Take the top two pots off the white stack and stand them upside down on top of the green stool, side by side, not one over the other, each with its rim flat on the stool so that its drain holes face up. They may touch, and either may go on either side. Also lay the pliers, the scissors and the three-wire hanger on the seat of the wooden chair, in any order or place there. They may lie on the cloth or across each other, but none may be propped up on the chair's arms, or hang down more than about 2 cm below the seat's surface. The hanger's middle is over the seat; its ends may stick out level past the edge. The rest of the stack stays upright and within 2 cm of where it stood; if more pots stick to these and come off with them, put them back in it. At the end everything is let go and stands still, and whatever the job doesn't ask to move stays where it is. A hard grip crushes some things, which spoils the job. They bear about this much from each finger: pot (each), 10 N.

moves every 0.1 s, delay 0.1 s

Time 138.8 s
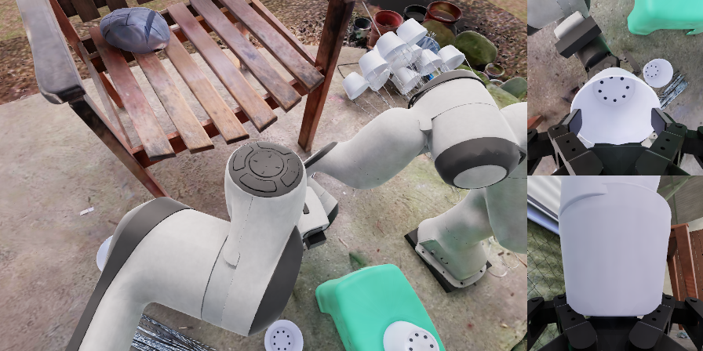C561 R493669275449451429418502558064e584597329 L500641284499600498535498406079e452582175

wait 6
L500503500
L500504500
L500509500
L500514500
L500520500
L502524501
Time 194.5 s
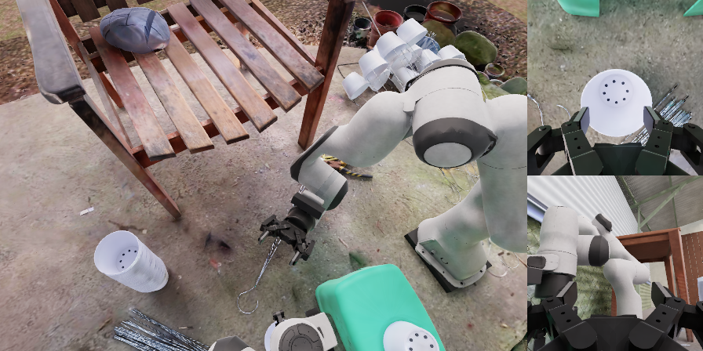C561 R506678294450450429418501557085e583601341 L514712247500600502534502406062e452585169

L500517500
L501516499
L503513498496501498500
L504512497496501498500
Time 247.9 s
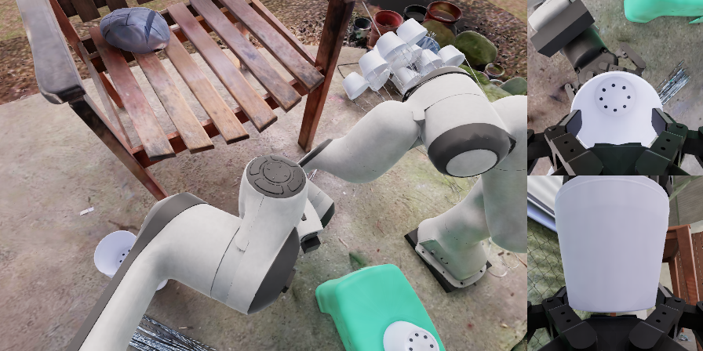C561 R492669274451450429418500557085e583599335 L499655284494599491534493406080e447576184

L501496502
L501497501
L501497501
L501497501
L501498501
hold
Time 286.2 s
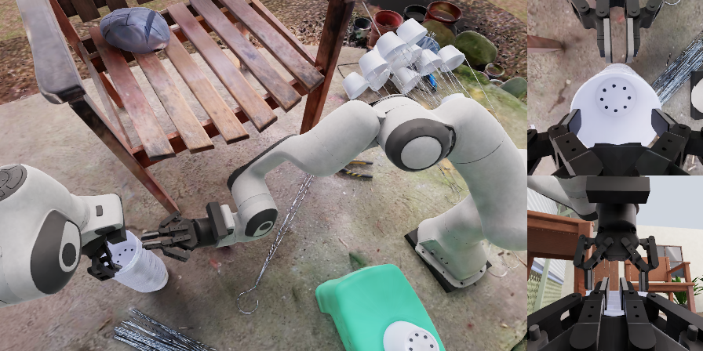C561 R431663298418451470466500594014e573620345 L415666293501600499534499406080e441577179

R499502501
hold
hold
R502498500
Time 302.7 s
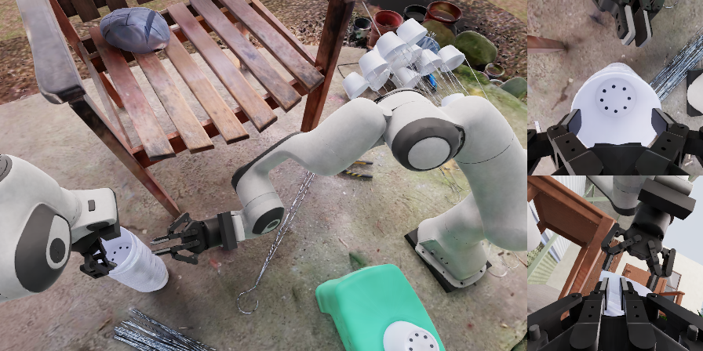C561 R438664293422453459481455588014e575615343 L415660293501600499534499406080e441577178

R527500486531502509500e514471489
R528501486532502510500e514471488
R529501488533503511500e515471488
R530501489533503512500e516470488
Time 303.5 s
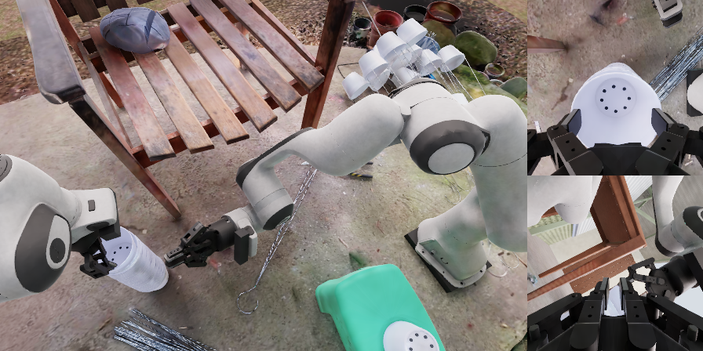C561 R447665287426461444509413549014e579606338 L415660293501600499534499406080e441577178

R535499495537503517500e522469486
R535499497537503519500e523469486
R536499498537504520500e524469486
R536498499537504521500e525469486
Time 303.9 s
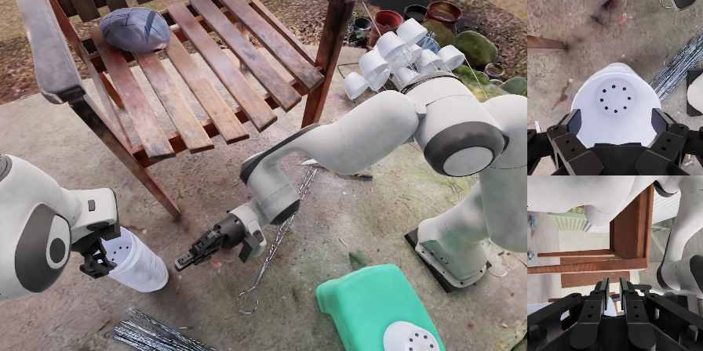C561 R454665285430469436533406510014e582600335 L415660293501600499534499406080e441577178

R538497500537503521500e526469487
R538496502537503522500e528469487
R539495504536503523500e529470487
R539495505536503524500e530470487
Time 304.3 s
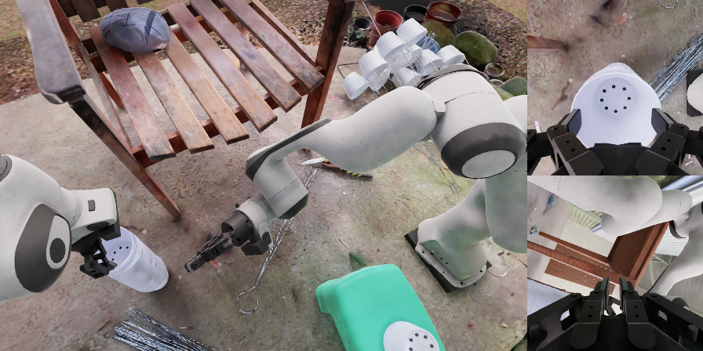C561 R460664284433476430555420475014e587594332 L415660293501600499534499406080e441577178

R540494506536502525500e531471488
R540493507535502525500e532472489
R541492508535501526500e533472489
R541492508534501526500e534473490
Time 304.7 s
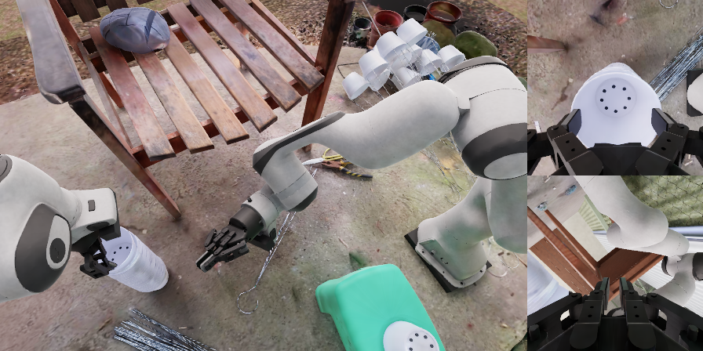C561 R467663285436482425572453449014e592589329 L415660293501600499534499406080e441577178

R542491509533501527500e535474490
R542491509532501527500e536475491
R542491509532501527500e537476492
R543490509531500527500e537476493
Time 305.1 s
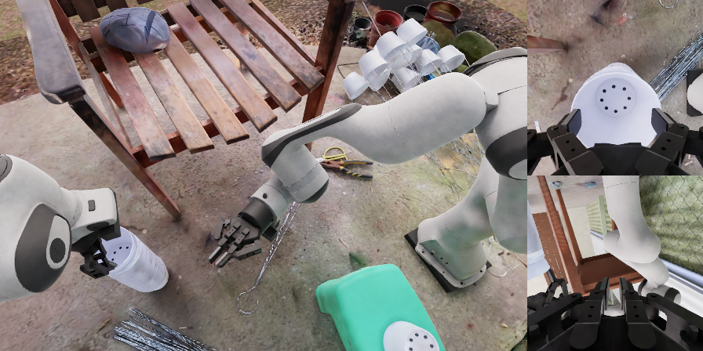C561 R474661286438488422579490439014e598584327 L415660293501600499534499406080e441577178

R543490510530500527500e538477494
R543490510529500527500e538479494
R543490510528500527500e539480495
R543490510528499527500e539481496
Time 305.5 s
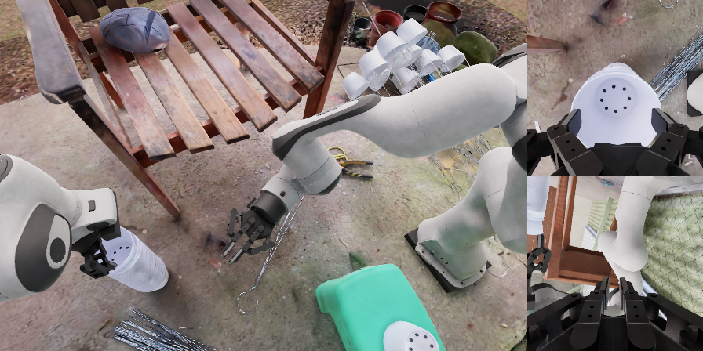C561 R482658288440493420572538443014e606579325 L415660293501600499534499406080e441577178

R543490509527499527500e539482497
R542490509525499527500e539483498
R542490509524499526500e539484499
R542491508523499526500e539485500
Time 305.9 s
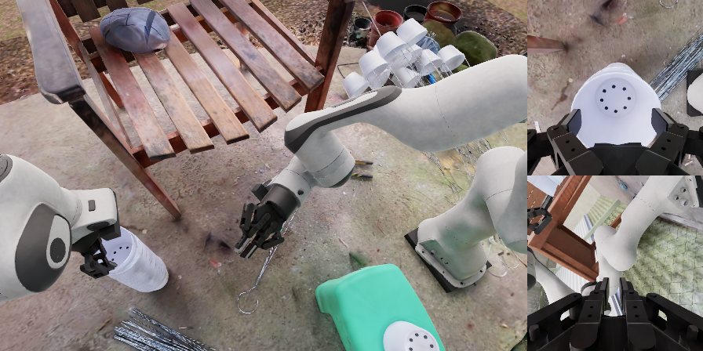C561 R490655290442497419555572458014e613576325 L415660293501600499534499406080e441577178

R542491507522498525500e539486501
R542492507521498525500e539488502
R542492506520498524500e539489502
R541493507519498524500e539489503
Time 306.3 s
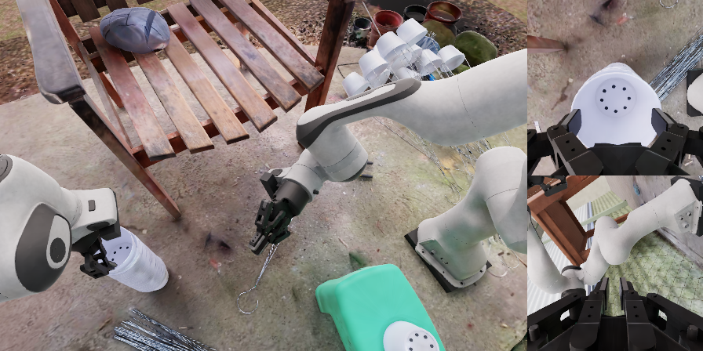C561 R496653291443498418535590474014e618574325 L415660293501600499534499406080e441577178

R541493507518498523500e538490504
R540493506517498522500e538491504
R539493504516498521500e538492505
R539493502515498520500e537493505
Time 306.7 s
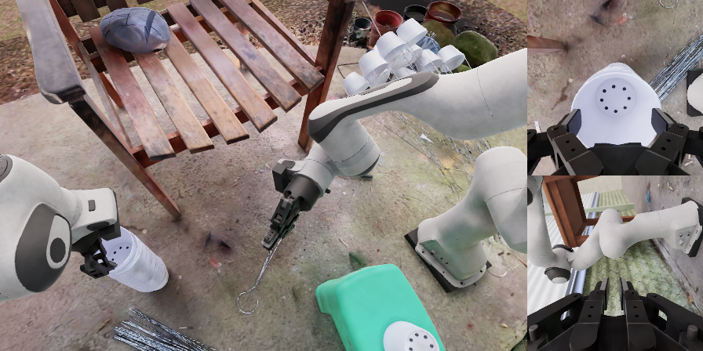C561 R503651293445500417507600495014e625572325 L415660293501600499534499406080e441577178

R538494501514498519500e536494506
R537495502513498518500e534495506
R535496502512498517500e533496507
R534497501511498516500e531497507
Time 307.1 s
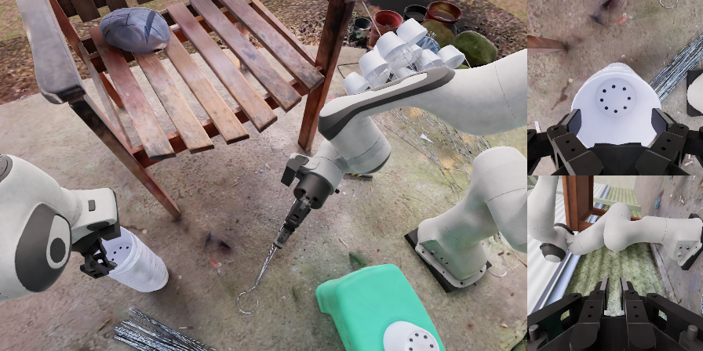C561 R509650293446500416485598509014e631571326 L415660293501600499534499406080e441577178

R532497501509498515500e530497507
R531497500508498513500e529498507
R530498500507498512500e528498507
R529497499506498510500e527498507
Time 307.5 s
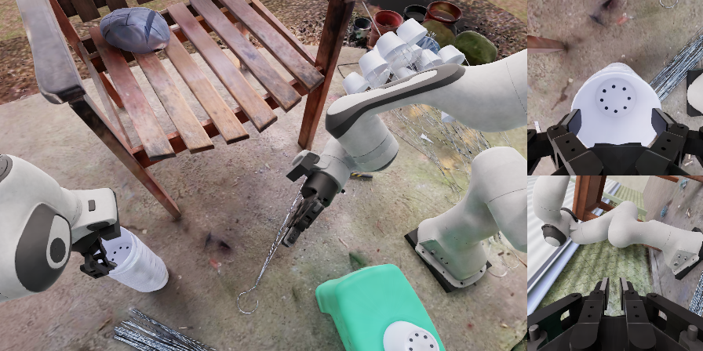C561 R513649294446500416469593519014e635570327 L415660293501600499534499406080e441577178

R528498499505498509500e526499507
R527498499504498507500e525499506
R525498499504498506500e523499506
R523498499503498504500e522499505
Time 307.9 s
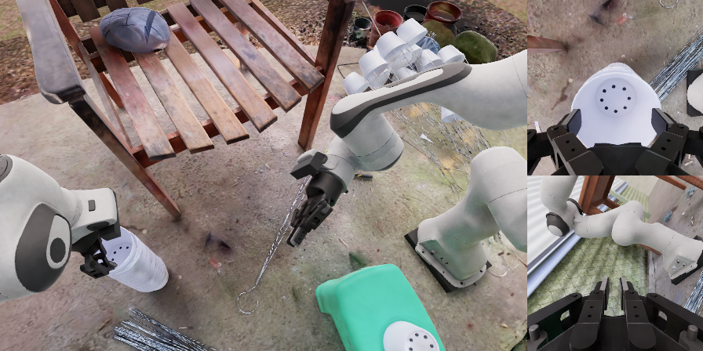C561 R516649293447499415460589524014e637570328 L415660293501600499534499406080e441577178

R521499500501499502500e520499505
R519500500e518500505
R519501501
R518500500
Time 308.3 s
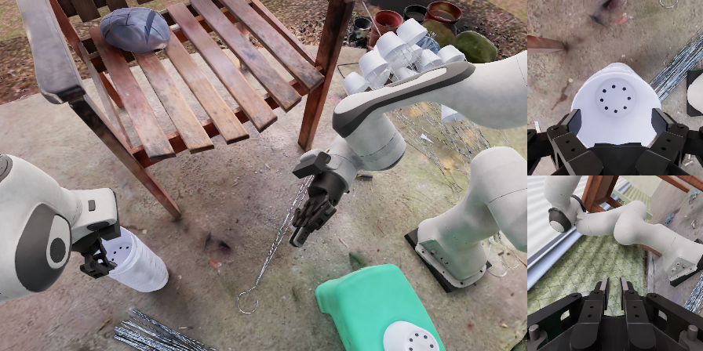C561 R517648293447499415458587525014e639570328 L415660293501600499534499406080e441577178

R518500500
R515499500
R511498500
R506499500
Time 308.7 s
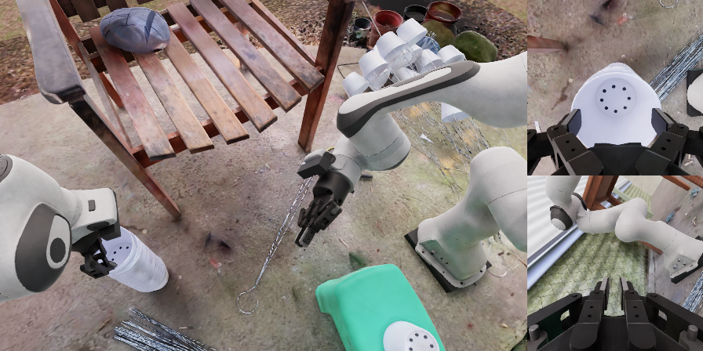C561 R521648294448499415458588524014e641570329 L415660293501600499534499406080e441577178

hold
hold
R497501500
R497502500
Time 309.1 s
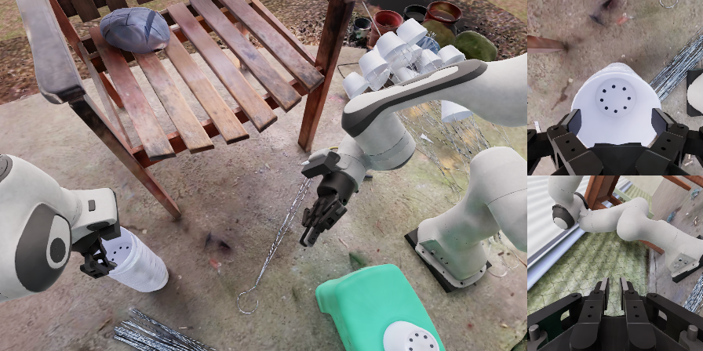C561 R522648293448499415458588524014e643570330 L415660293501600499534499406080e441577178

R497501501
R497501501
R497501501
R497501501
R497501501
R497501501
R497501501
R497501501
R497502500
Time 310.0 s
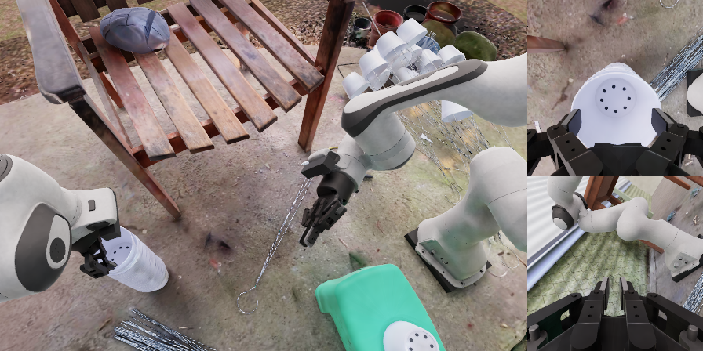C561 R522648293448499415459588524014e643570329 L415660293501600499534499406080e441577178

R498502500
R498502500501500500540 L501496499
R499501500500500500540 L501493499
R500500499500499501540 L503484498
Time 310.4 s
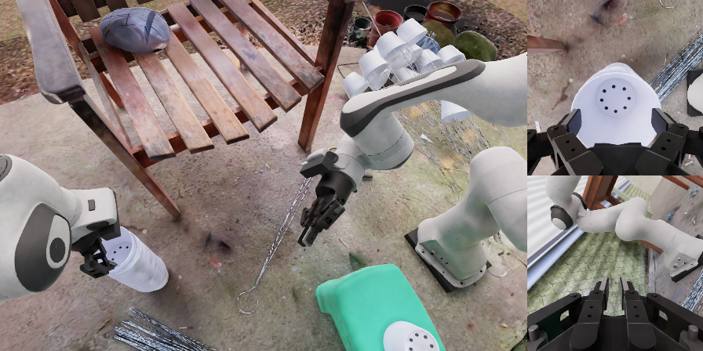C561 R521648294448499415459588525027e642570329 L415660294501600499534499406080e441577178

R500500499500499501540 L504477496
R501499499500500501540 L508467492500499500500
R501499499500500501533 L512460489
R501499499500500501520 L523460484
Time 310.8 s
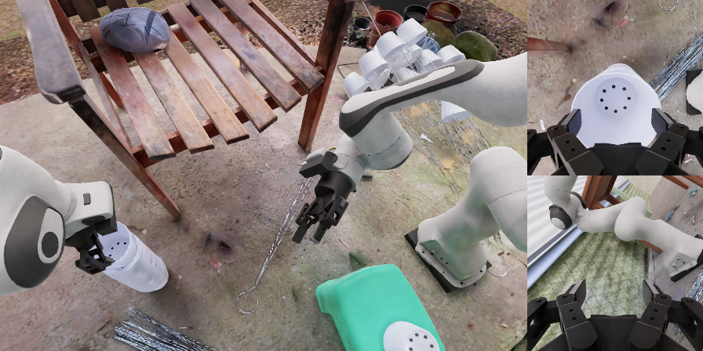C561 R521649294448500415459588525077e642570329 L416653294501600500533499406080e441578177

R501499499500500501508 L532462479499497500500
R501499499 L543472476497494499500
R501499499 L551480476496492497500
L542488480497493497500
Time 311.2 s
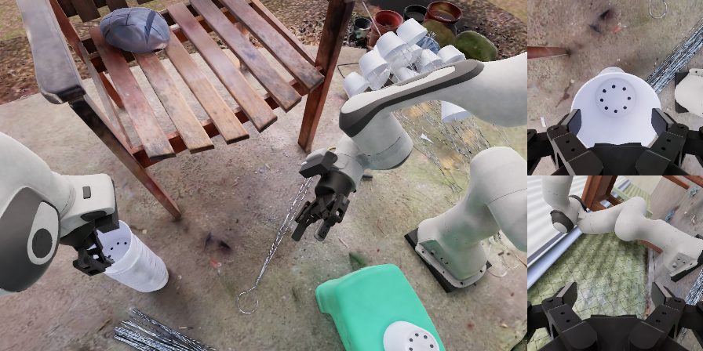C561 R521649294448500415459588525085e642570329 L424643291500600497535498406080e443580174

L543494481495491495500
L545497480492488493500
L537497482493489494500
L538497485491486494500
